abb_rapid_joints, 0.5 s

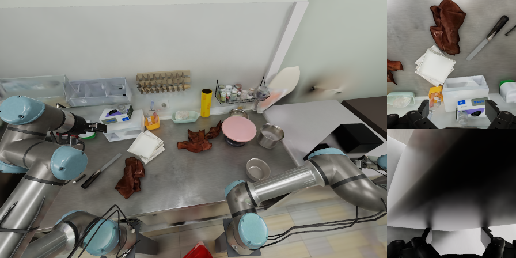R joints 8 -30 42 -72 -51 -15, 401 -990 49, 58 47 -67, 75 1 66, 79. L joints 73 -127 112 -104 -81 -16, 371 374 410, 51 0 -86, -3 100 -1, 88. Camera -84 -54 925, 66 -3 -75, -3 -100 0
T_ROB_R: MoveAbsJ [8.0,-29.9,42.3,-72.1,-50.6,-14.7], vmax, fine, tool0;
T_ROB_R: g_MoveTo 78.9;
T_ROB_L: MoveAbsJ [73.2,-127.4,112.1,-104.0,-81.4,-16.2], vmax, fine, tool0;
T_ROB_L: g_MoveTo 87.5;

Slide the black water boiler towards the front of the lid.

T_ROB_R: MoveAbsJ [10.0,-32.4,46.6,-71.5,-51.4,-17.9], vmax, fine, tool0;
T_ROB_R: g_MoveTo 78.3;
T_ROB_L: g_MoveTo 87.6;
